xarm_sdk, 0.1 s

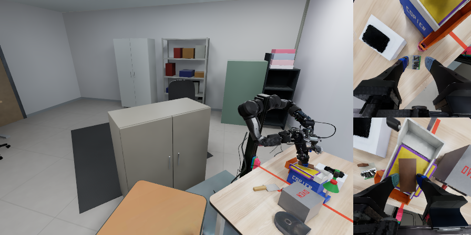R 341 35 173, 39 15 -91, 36 -93 0, 40. L 282 200 173, 31 -36 -88, -78 -62 -1, 40. Camera 590 -1112 843, -76 52 -39, 56 83 0
right.set_servo_cartesian([341.1, 34.8, 173.2, 180.0, -24.9, 20.9])
right.set_gripper_position(358)
left.set_servo_cartesian([282.2, 200.2, 173.3, -179.1, -28.4, -51.8])
left.set_gripper_position(357)

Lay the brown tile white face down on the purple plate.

right.set_servo_cartesian([347.1, 40.7, 171.3, 180.2, -25.2, 21.1])
right.set_gripper_position(299)
left.set_servo_cartesian([282.4, 200.2, 173.4, -179.1, -28.4, -51.8])
left.set_gripper_position(360)
